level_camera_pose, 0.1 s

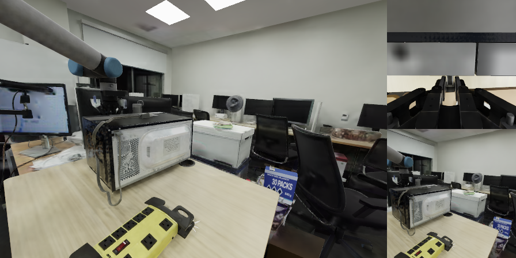R -433 156 764, 3 100 -2, -64 0 -77, 14. Camera 376, 1 22 97, 100 -6 0
R392539441503600498436500423014

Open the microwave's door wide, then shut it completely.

R391539442503600498435500424000
